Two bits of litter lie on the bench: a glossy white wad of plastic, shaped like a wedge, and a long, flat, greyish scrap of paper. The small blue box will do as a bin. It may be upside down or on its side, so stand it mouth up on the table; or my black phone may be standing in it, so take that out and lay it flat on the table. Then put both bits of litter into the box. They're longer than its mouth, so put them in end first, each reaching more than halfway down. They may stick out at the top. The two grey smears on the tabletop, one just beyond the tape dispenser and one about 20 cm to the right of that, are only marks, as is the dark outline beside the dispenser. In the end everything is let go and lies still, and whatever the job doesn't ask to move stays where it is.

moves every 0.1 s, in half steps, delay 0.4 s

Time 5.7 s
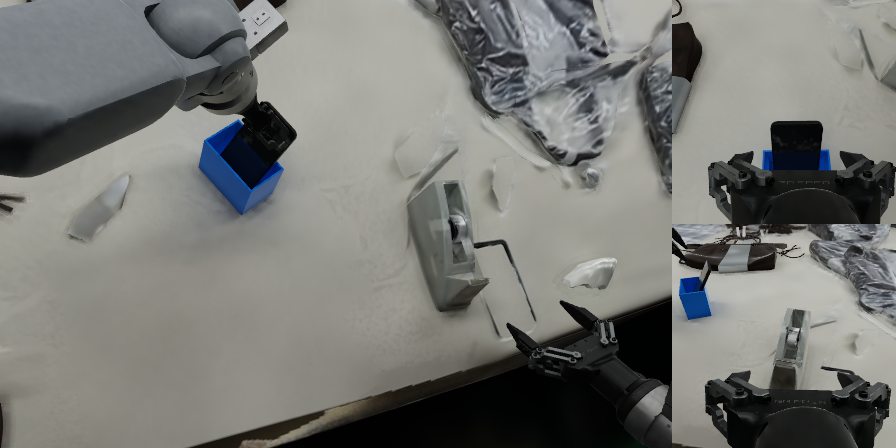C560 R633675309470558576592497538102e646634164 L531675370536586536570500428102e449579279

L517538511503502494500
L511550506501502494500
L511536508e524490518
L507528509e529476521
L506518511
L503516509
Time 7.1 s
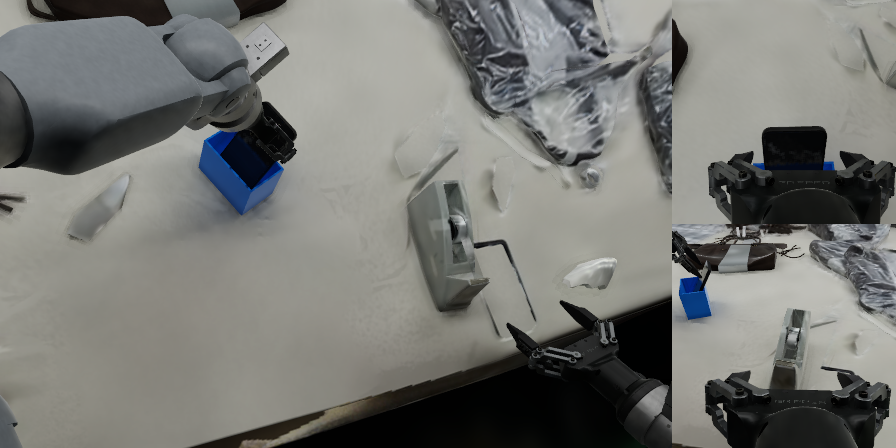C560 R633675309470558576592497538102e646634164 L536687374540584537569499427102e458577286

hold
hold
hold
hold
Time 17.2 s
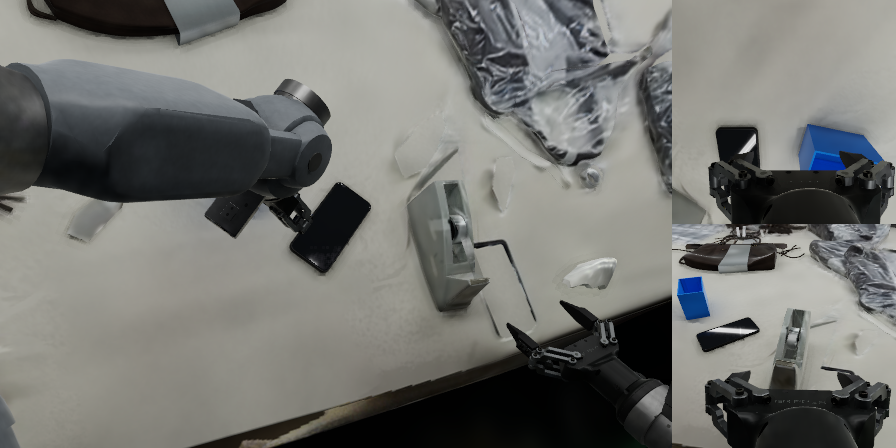C560 R633675309470558576592497538102e646634164 L531688343512597523415499552101e458564283

L445502514497500508500
L440510509493500505500
L421512512491496507500e507480497
L444508512495496503500e522470501
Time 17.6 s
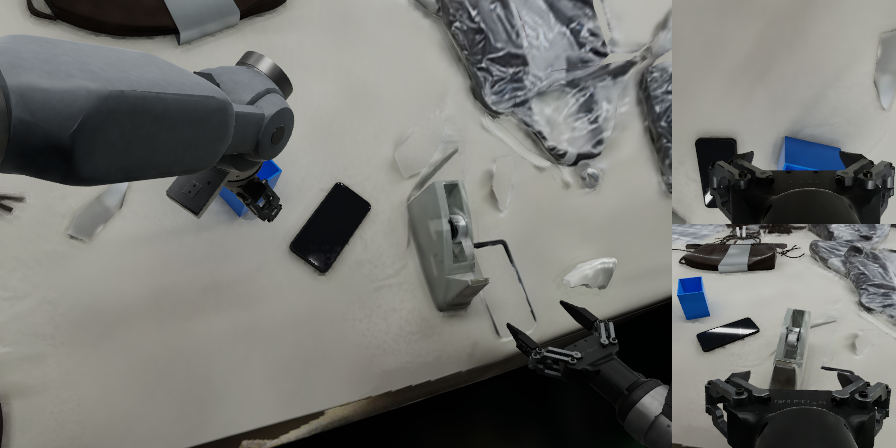C560 R633675309470558576592497538102e646634164 L518687346509598519414498551101e456560281

L449512514497500506500
L442520509493500507500
L425528511493498509500e521496511
L450518508495498505500e530484513
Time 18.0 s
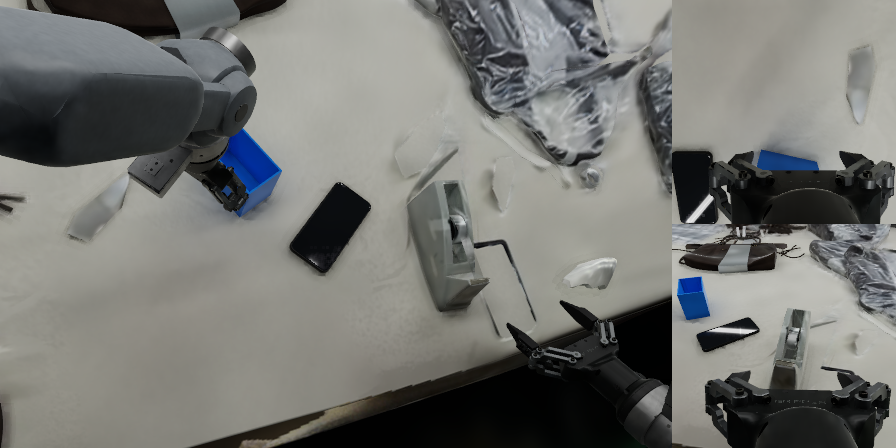C560 R633675309470558576592497538102e646634164 L508689347507599515413498550101e458557281

L452522511495500505500
L447532514495500505500
L436542510493498507500e533514523
L457530505493498505500e543500523
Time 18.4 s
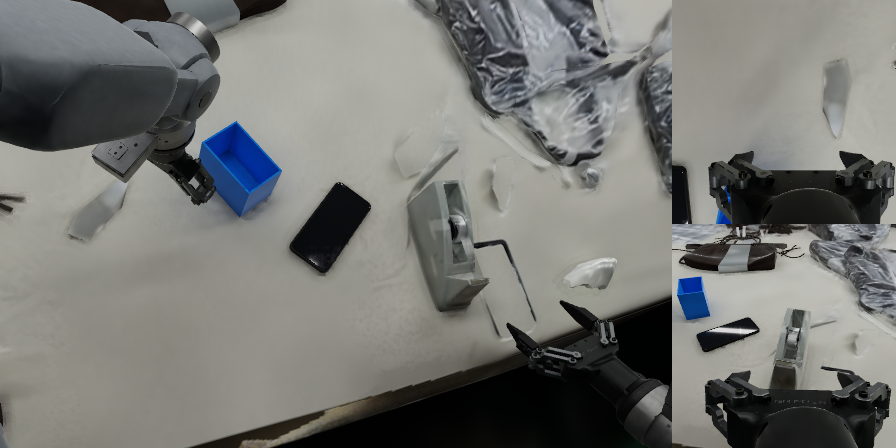C560 R633675309470558576592497538102e646634164 L496693349503599510414497550101e461556283

L466524511497498506500
L472528508497498506500
L476532500495500505500e528516518
L482524501e532510517
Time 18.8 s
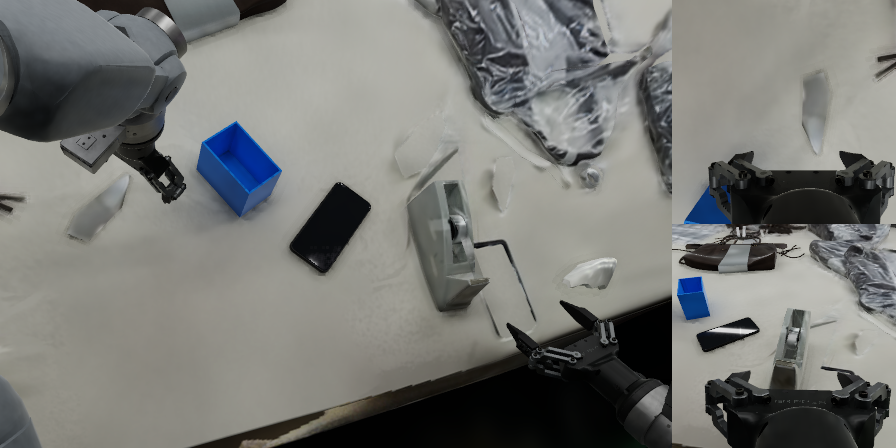C560 R633675309470558576592497538102e646634164 L487699351500600506413497550101e466558286

L483518505
L486516502498500502500
L490514500
L490514502497500504500e522506512
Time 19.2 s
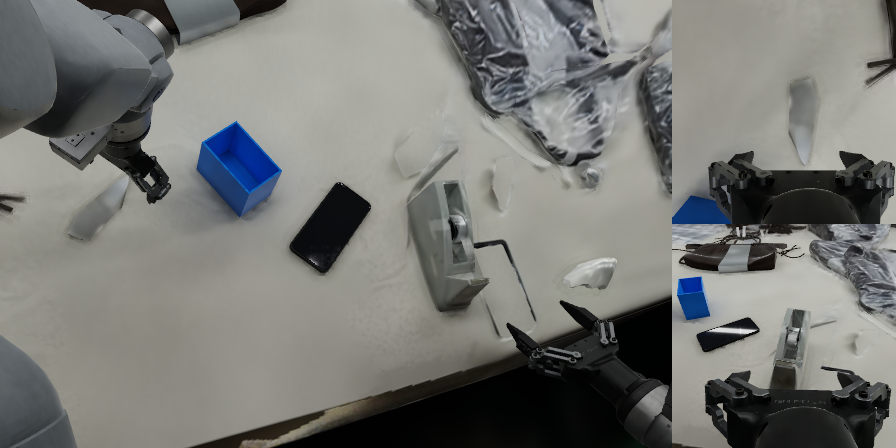C560 R633675309470558576592497538102e646634164 L483704351498600504413496550101e470559288

L490514500e524506512
L491514503
L492510501
L498506500
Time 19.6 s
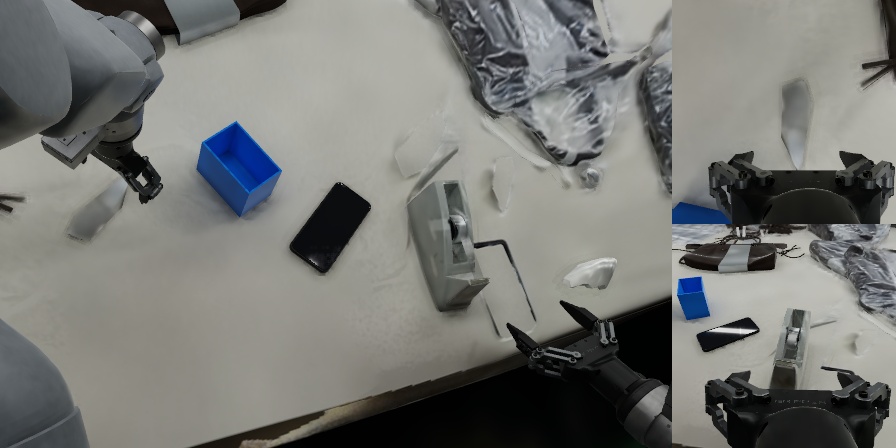C560 R633675309470558576592497538102e646634164 L480706351497600503413496549101e472561290

hold
hold
hold
hold
